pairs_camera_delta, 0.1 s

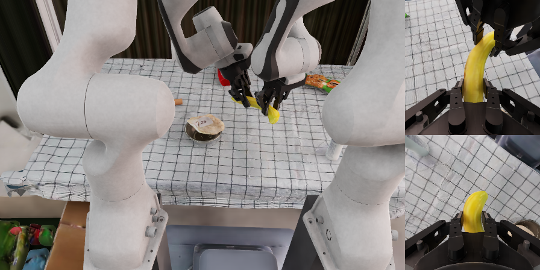R 225 -88 1159, 0 71 70, -88 33 -34, 35. L 154 -123 1202, 47 74 48, -36 66 -67, 34. Camera 903, 0 -71 -70

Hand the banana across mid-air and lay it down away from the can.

R: position x=+0 y=+0 z=+0 grip=-34 | L: position x=-2 y=+3 z=-1 rotation rx=-0.5 ry=-0.1 rz=+0.1 grip=-34
